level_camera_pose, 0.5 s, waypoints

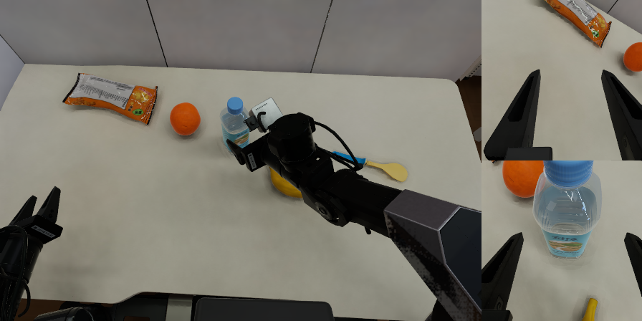R 18 547 324, -50 48 72, 82 0 57, 90. L -346 518 172, -7 31 95, 90 -40 19, 55. Camera 665, 0 90 43, 100 0 0
R505637331450548572582500557090 L413629293493531595590460519055

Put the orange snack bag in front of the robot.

R508624326450547572582500557090 L407629316499543590570436531036
